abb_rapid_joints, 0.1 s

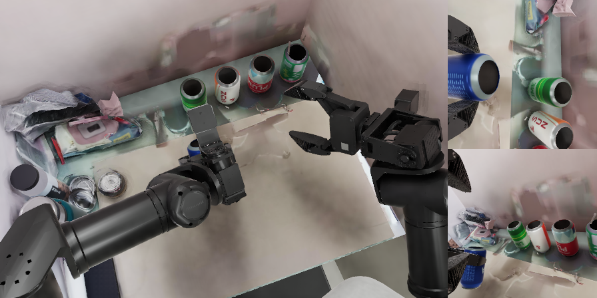R joints 1 -9 -12 -129 -136 12 -77, 468 -165 278, 64 54 -54, -64 0 -77, 86. L joints -76 23 -104 -97 129 -1 72, 494 8 113, 50 4 -86, 2 -100 -4, 61. Camera 206 55 1023, 29 -10 -95, -33 -95 0
T_ROB_R: MoveAbsJ [1.4,-8.5,-12.2,-128.8,-136.4,12.0,-77.0], vmax, fine, tool0;
T_ROB_R: g_MoveTo 86.4;
T_ROB_L: MoveAbsJ [-76.4,23.5,-103.8,-97.3,128.6,-1.2,71.8], vmax, fine, tool0;
T_ROB_L: g_MoveTo 61.2;

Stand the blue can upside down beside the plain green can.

T_ROB_R: g_MoveTo 86.2;
T_ROB_L: MoveAbsJ [-75.4,24.8,-107.5,-98.4,117.8,-6.2,70.1], vmax, fine, tool0;
T_ROB_L: g_MoveTo 43.9;
